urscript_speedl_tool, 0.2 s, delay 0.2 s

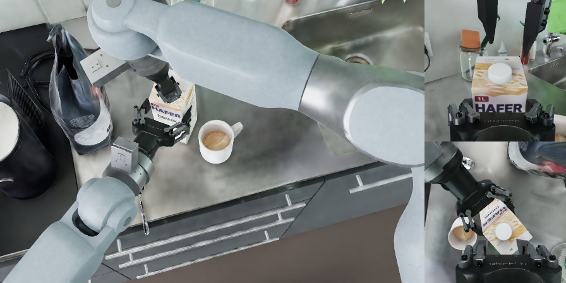R -85 760 425, 8 97 22, -50 -15 85, 48. L -84 862 448, 34 35 88, 93 0 -36, 79. Camera 1002, 0 93 38, 100 0 0

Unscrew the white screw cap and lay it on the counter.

speedl(in_tool([0.000, 0.000, 0.000, 0.00, 0.00, 0.00]), a=5) # right
rq_move(136) # right
speedl(in_tool([-0.001, -0.005, -0.004, 0.01, 0.00, -0.01]), a=5) # left
rq_move(131) # left
